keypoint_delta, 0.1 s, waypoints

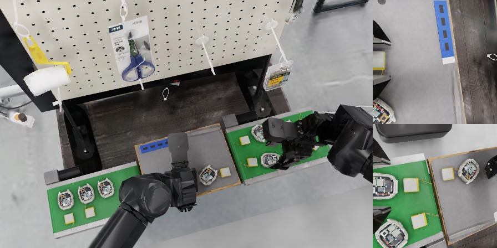R 237 1033 377, -42 91 -2, -5 0 100, 57. L -18 1072 331, -5 90 42, 99 0 11, 42. Camera 1198, 0 91 42, 100 0 0

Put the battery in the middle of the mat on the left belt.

R501500501500500495499500504 L499502500462499496539499504
